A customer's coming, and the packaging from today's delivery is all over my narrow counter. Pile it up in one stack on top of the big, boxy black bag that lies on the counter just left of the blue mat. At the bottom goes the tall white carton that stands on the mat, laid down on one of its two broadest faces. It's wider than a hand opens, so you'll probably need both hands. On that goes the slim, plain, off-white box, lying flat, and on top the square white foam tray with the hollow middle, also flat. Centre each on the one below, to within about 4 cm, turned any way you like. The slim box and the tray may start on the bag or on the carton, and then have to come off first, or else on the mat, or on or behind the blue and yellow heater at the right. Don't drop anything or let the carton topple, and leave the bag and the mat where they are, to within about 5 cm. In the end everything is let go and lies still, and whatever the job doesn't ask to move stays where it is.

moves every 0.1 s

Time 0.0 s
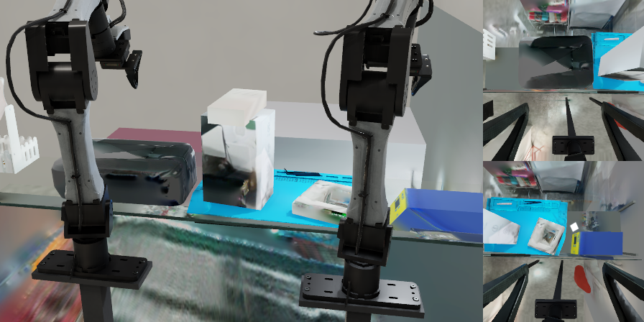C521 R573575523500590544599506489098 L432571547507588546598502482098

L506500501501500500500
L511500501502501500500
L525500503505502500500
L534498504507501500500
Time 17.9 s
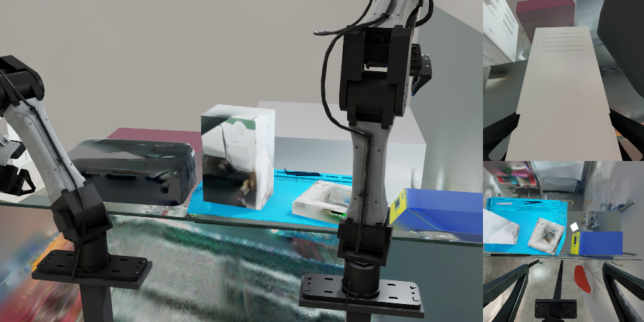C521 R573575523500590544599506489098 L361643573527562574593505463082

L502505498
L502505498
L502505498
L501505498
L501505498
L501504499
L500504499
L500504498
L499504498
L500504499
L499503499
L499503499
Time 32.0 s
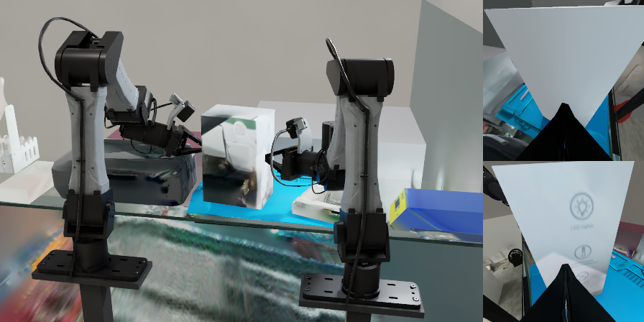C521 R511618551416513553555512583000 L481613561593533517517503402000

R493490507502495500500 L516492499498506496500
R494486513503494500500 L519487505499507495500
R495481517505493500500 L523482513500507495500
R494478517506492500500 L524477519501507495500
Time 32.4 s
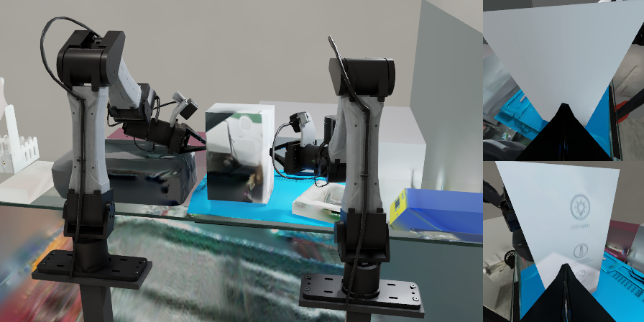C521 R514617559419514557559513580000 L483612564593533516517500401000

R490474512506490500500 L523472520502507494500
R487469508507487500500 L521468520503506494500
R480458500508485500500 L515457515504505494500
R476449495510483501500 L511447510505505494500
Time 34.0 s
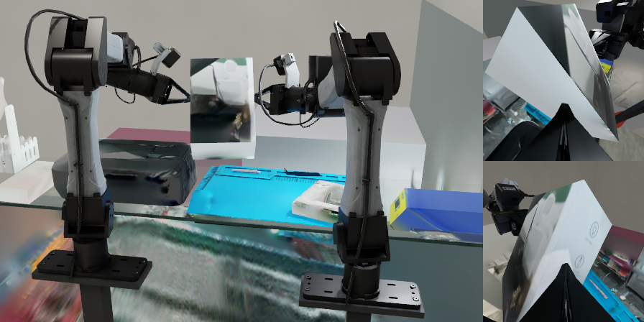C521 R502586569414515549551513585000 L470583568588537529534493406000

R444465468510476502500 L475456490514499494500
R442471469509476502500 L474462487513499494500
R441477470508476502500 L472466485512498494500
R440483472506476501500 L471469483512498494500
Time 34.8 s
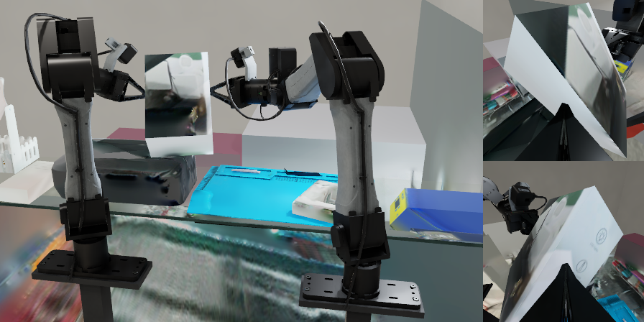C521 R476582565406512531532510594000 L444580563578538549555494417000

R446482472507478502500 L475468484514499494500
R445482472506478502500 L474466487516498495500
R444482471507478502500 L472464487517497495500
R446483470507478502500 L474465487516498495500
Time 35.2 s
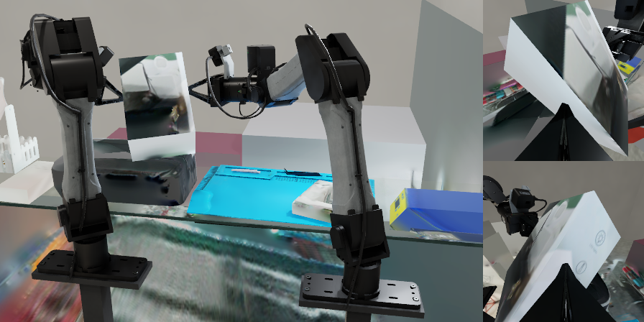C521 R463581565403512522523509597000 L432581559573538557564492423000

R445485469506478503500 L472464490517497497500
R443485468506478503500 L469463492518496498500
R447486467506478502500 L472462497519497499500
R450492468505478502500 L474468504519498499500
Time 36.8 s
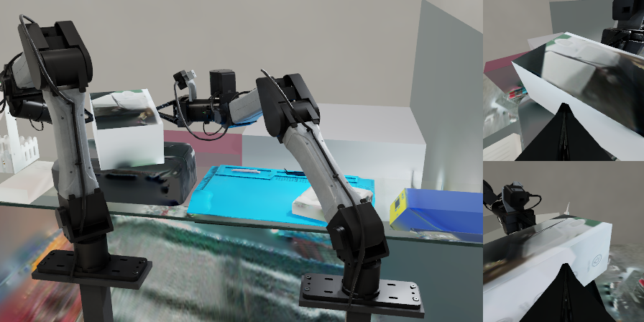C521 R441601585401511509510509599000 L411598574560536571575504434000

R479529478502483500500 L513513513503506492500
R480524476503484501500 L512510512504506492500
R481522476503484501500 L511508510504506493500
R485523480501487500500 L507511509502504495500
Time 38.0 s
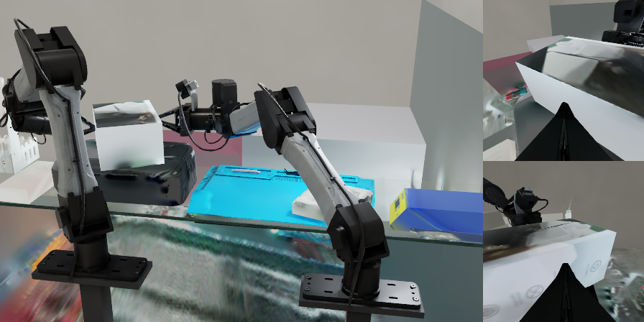C521 R441606587400508504504505600000 L410605578562532571575501434000

R511521493498495498500 L480502505502498504500
R513519495498496498500 L477500505503498504500
R515516496499496498500 L474499505503498504500
R515511498500497499500 L474498506503497504500
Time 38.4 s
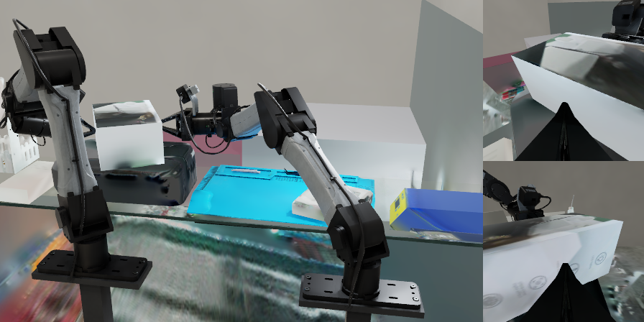C521 R442610585400509501502507600000 L410607577564533569574499433000

R514508499 L476496506504497504500
R514506500 L477495506505497504500
R514505501 L477495506504497504500
R514504502 L477495506504497504500
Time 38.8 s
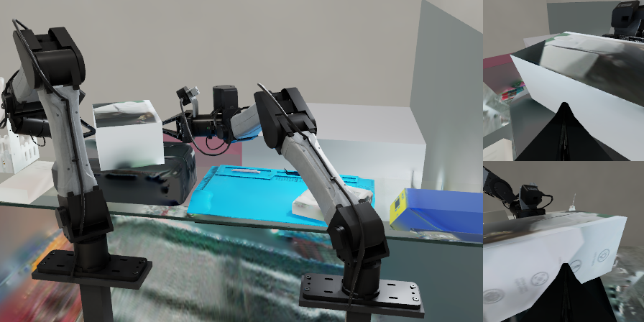C521 R442611584400510500500508600000 L409607577564533569573500432000

R513504502 L477495506504496504500
R510501501 L481496505503497504500
R509498503 L488498503502498503500
R507496504 L493499503
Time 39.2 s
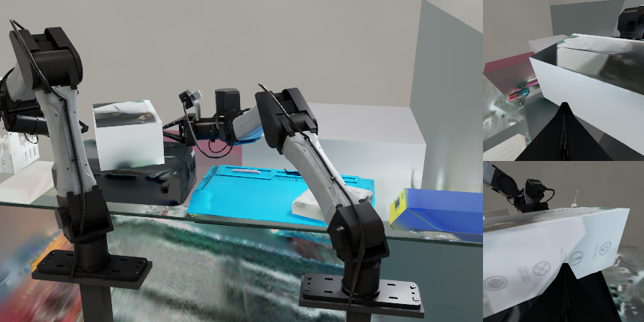C521 R444613584401510498499508600000 L405606579562532572575504434000

R504495503 L497501501
R501495501 L498501501
R499495499
R499495499
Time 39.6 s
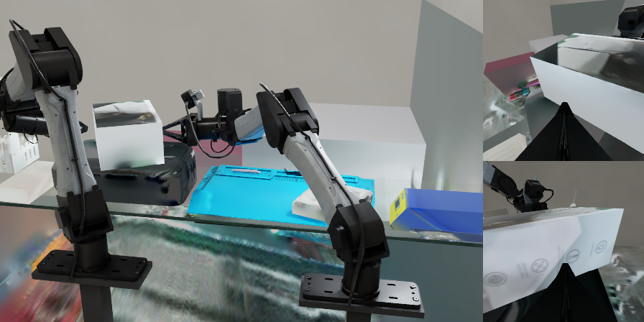C521 R445613584401510498499507600000 L404606579562532572575504434000

R499495499
R499494500
R499494500
R499494500
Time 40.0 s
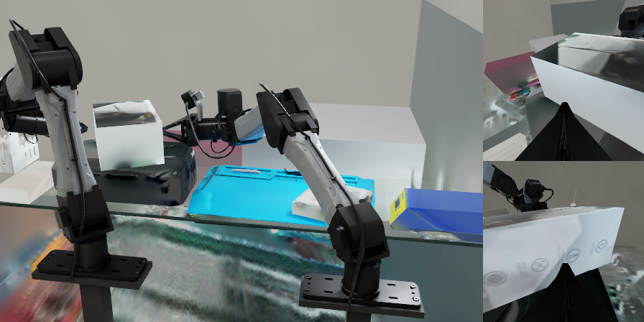C521 R445613584401510498499508600000 L404606579561533572575504434000

R499494500
R500495500
R500497500
hold
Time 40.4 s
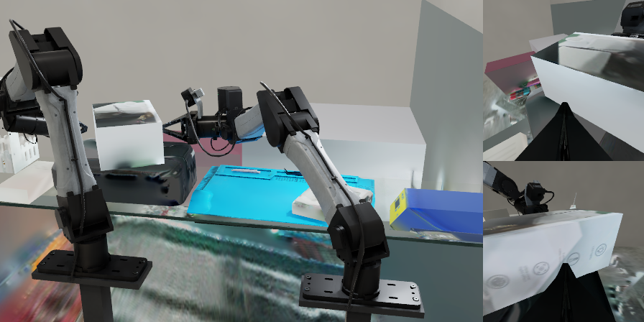C521 R445612584401510499499507600000 L404606579561533572575505434000

hold
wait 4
R503500501 L497498499
R507498501 L493497499
R515490501 L487489497
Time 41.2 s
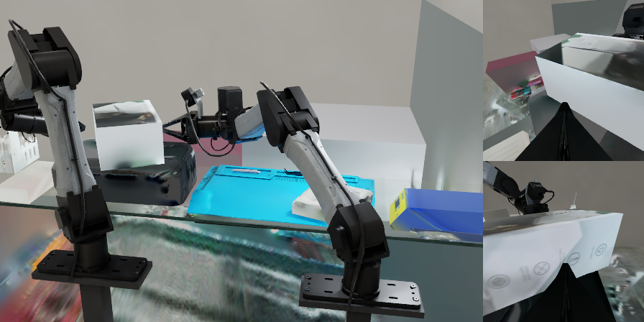C521 R445612584401510499499507600000 L402605579561533572576503435000

R523481502 L482483496
R533473500500503499500 L478478496501499503514
R538471496500504498500 L476477496502498504506
R531477494501504498500 L482483497502499504500
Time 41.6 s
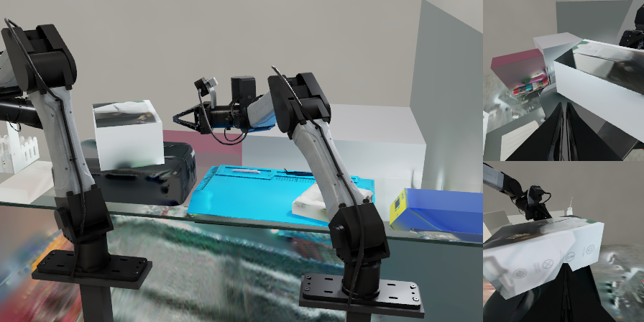C521 R455603584401511503504507600000 L394598578558535574578502438005

R531485490501505497500 L481491496499497505507
R533496487499507496500 L480498495496495505512
R537501487498509496500 L477500494494493505507
R540499489499511496500 L476506493494493505528
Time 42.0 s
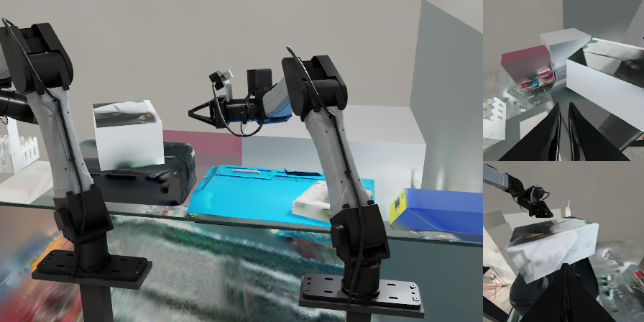C521 R466600578401515509510509599000 L387596577551540576582504442021

R542498489500513496500 L477513493493492504527
R542497489501513495500 L477518493492492504513
R529499494502509496500 L485515495493494502500
R529500495501509496500 L485519496493494502531
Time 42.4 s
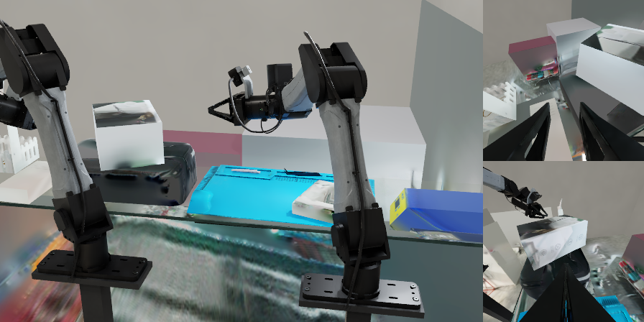C521 R478597574404518520522506597000 L380600575544547577585505448049

R533506492499510496500 L483523496493494502531
R540507488497512495500 L480529494492492502515
R530503494498510496500 L486524494494494500500
R530501494499510496500 L489528492493494499527
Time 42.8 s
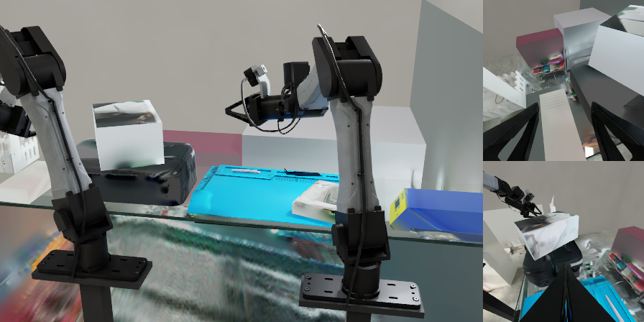C521 R489596570407521530532506595000 L373604575536551578588508454078

R533504491498510496500 L490534491492494498527
R540507488497512495500 L488543490490492498513
R530504493498509496500 L494537490491494497500
R529503493498509496500 L495537490491494497500
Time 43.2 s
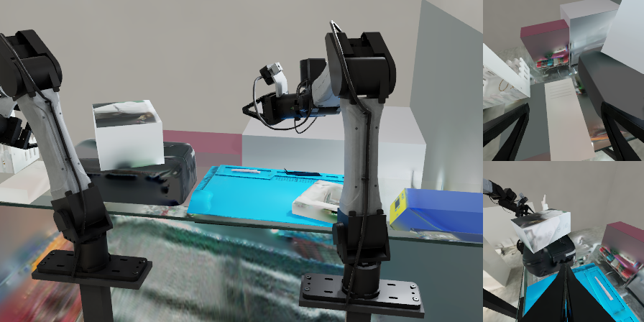C521 R499594566412525539542506591000 L368612575530556578591509459097

R533506490497510496500 L494537491492494497500
R541507487496512496500 L491542490491493497500
R530505493498509497500 L497537490491495496500
R529505493498508497500 L500534491492496496500
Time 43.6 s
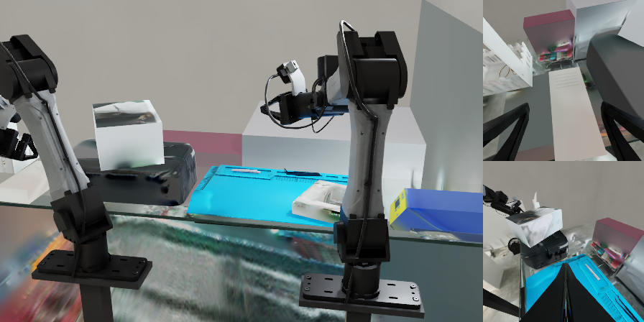C521 R510593562417528548551505586000 L363620574525560576593508464097

R533509490496509496500 L501531493494496497500
R541509486495511496500 L500534493494496497500
R529504492498508497500 L504530491494497495500
R528504492498508497500 L506526492494498495500
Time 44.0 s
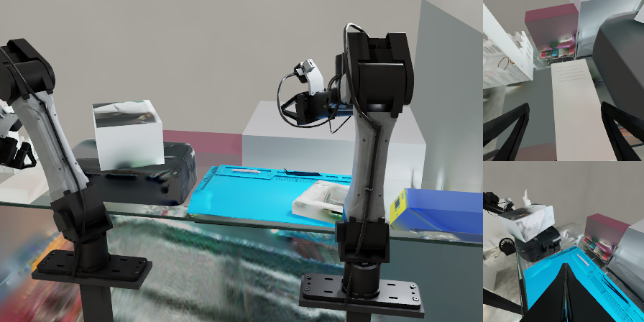C521 R521592558423531556560505580000 L361626574522562576594508466097

R532508489495509497500 L507521493496498496500
R541508486494511496500 L508520495497499496500
R529505492497508497500 L510520494496499495500
R528504492498507497500 L510518493496499495500
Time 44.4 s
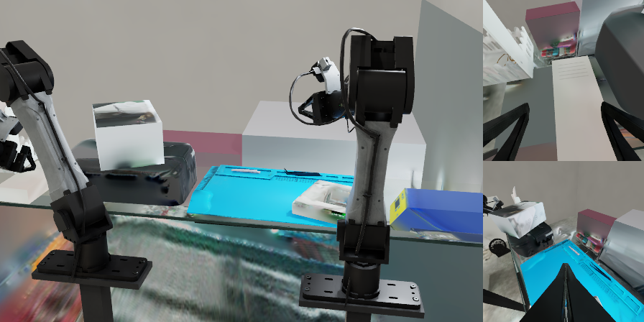C521 R532591554430535563568505573000 L361628574521562576594508467097

R532508489495508497500 L510515493496499495500
R540508485495510497500 L510513494496500496500
R528505491497507497500 L510513494497500496500
R527505490497506498500 L510513494497500496500
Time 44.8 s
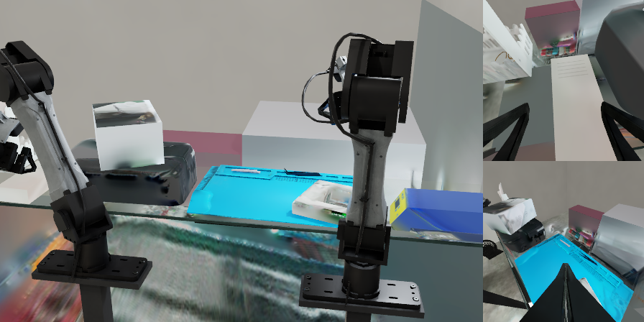C521 R543591549439539569576505565000 L361630574522562575594507467097

R531507488495507498500 L509511495497500496500
R539503486496509498500 L506506498
R527500491498506498500 L503502499
R526497492499505498500 L502502499
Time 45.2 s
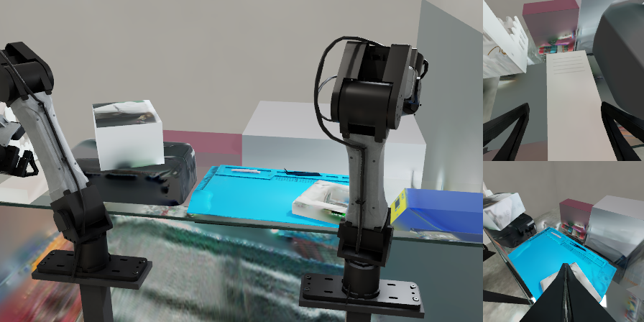C521 R554593544447544573583506556000 L362631573523563574594504467097

R530496490498506498500 L502501499
R539493488498508497500
R527490493501504497500
R527490493501504497500
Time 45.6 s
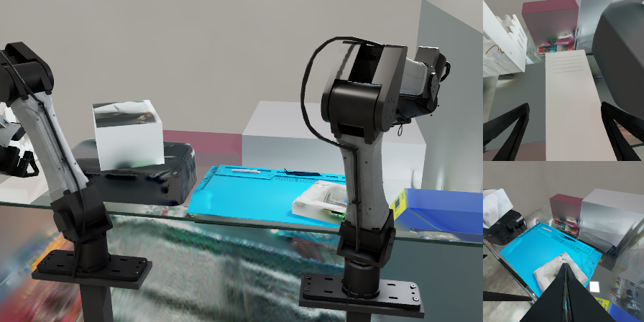C521 R565593540456548576588506547000 L363632572523563574595504468097

R531491490500505498500
R539490487499508498500
R527491493500504498500
R527492493500504498500
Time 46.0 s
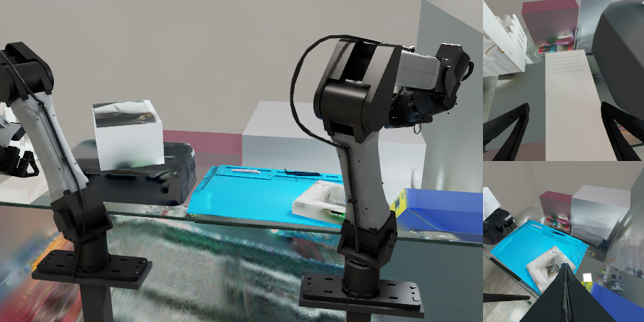C521 R575591535465551579592505538000 L363632572523563574595504468097

R532494491499505499500
R538494490498507499500
R529496495499504500500
R525498496499503500500
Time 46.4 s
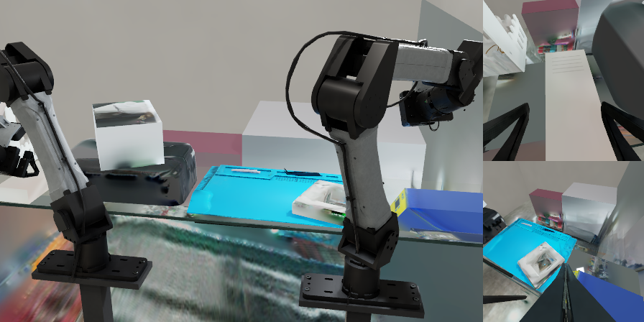C521 R585589530474553580596503529000 L363632572523563574595503468097

R523499496498503501500
R523498496498503501500
R520499498499502501500
R518500499499502501500
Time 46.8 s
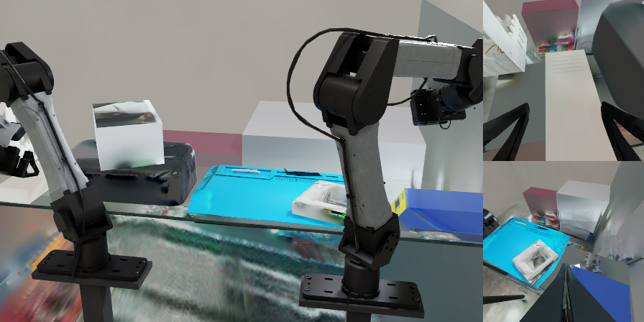C521 R591589528478555581597502525000 L363632572523563574595503468097

R515501499499502502500
R514501500499501503500
R513501500498501503500
R514501500498501503500
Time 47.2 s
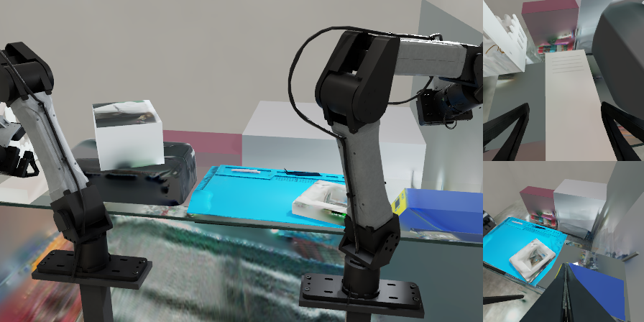C521 R594588527480556581597502522000 L363632572523563574595503468097

R514501500499501502500
R512501501
R508502502
R506502503499500503500
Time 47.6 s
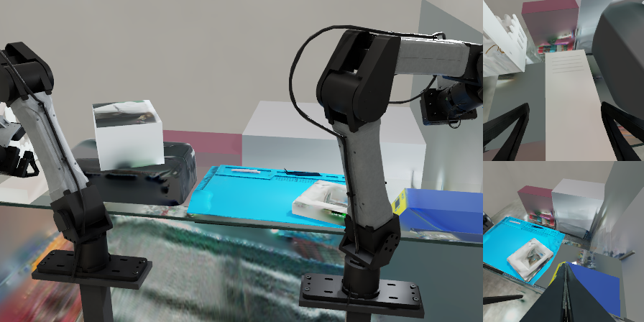C521 R596588526482556581598501521000 L363632572523563574595503468097

R506502503499500503500
R506503503499500504500
R506503503499500503500
R504502503
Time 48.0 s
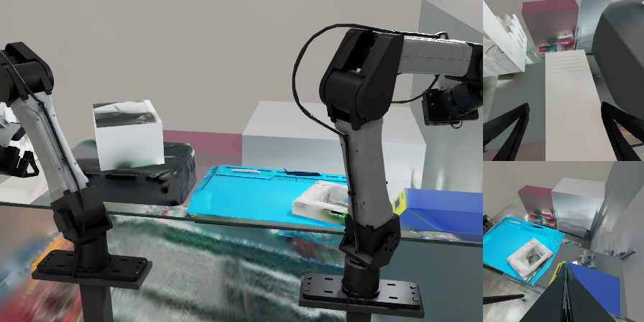C521 R597589526481556580598503521000 L363632572523563574595503468097

R502500502
hold
hold
hold
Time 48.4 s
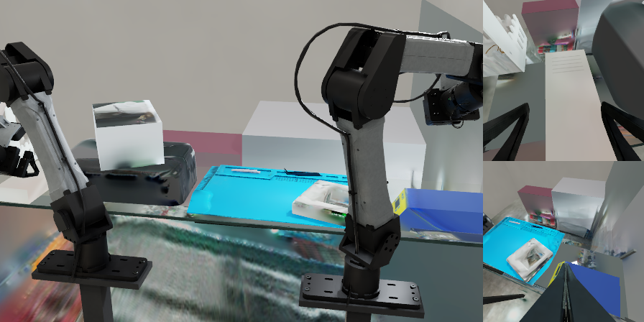C521 R597589527481556580598503521000 L363632572523563574595503468097

hold
hold
L502499499500498500500
L504498497500496500500
L505497496501494501500
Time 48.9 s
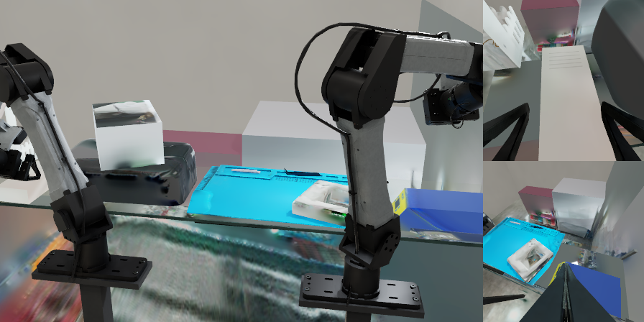C521 R597588527480556580598504521000 L364635571523564573595501470097

L504491497502493502500
L503485499502494503500
L503487501501495502500
L502489502502496502500
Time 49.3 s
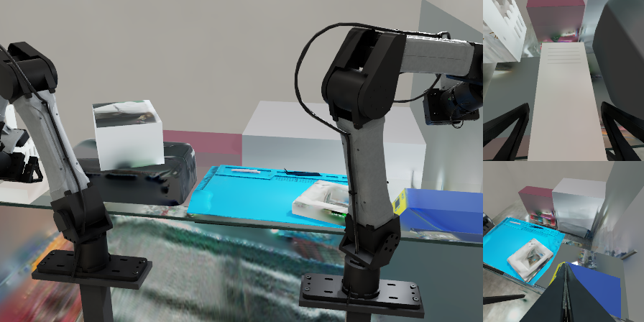C521 R597588527480556581598504521000 L365635570518564574597501476097

L501489503502498503500
L500488503502499503500
L498485505503500504500
L499485505503500504500
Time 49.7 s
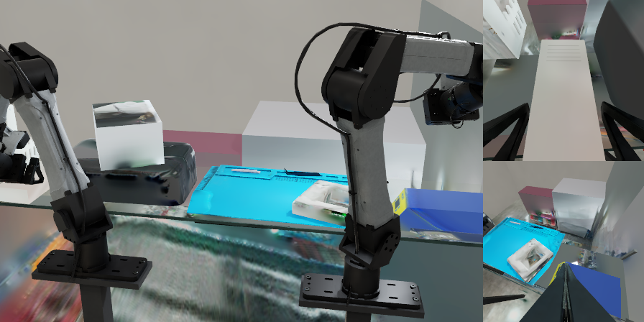C521 R597588527480556581598504521000 L366636569517565574597500477097

L499485505503500504500
L499487504502500503500
L500493502
hold
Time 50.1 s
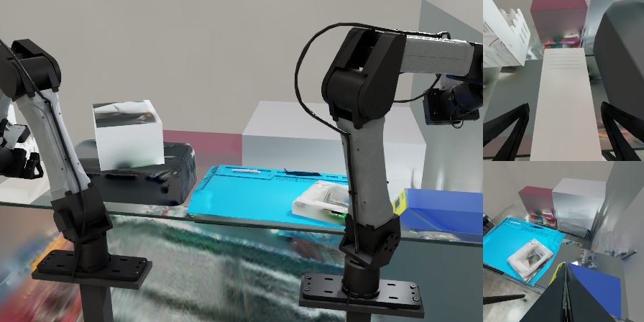C521 R597588527480556581598504521000 L365632570516564575597503477097

hold
L500502500
L501505500
L501508500
L502511499
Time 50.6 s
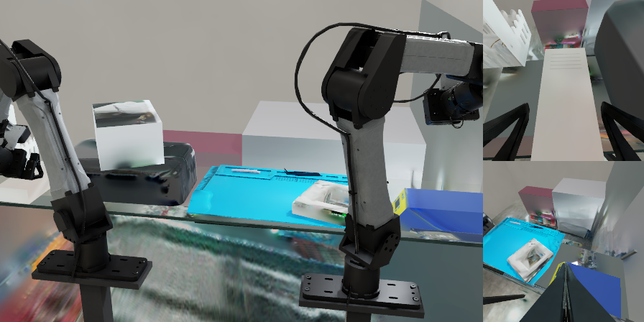C521 R597588527480556581598504521000 L365633571515563576597505477097

L502513499
L503514498
L503515498
L502517498498501497500
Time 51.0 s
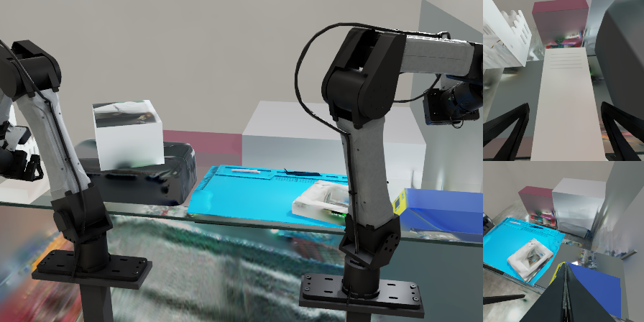C521 R597588527480556581598504521000 L365633571514563577597506477097

L502516498498501497500
L502516499498501497500
L502516499498500497500
L502516498498500497500
L502517498498501497500
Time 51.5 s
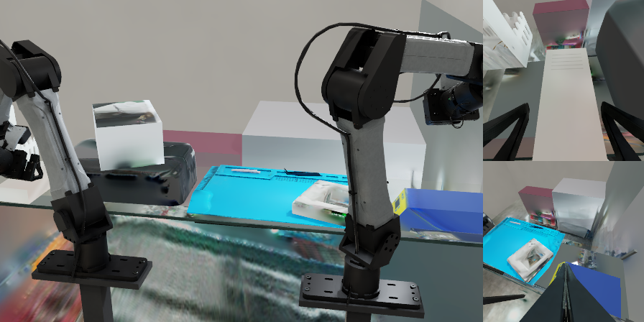C521 R597588527480556581598504521000 L365633571514562577597507477097

L503517497498501497500
L503514498498500497500
L502508499
L500503500
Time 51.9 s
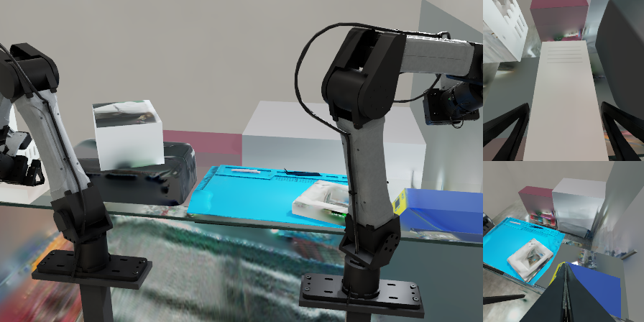C521 R597588527480556581598504521000 L366637570515564576597504477097

hold
L500503500
L500505500
L500509500
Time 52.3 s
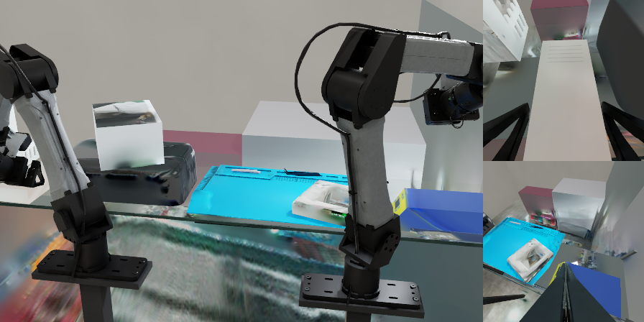C521 R597588527480556581598504521000 L365638571515563576597504477097

L501511499
L501511499
L501509499
L500508499
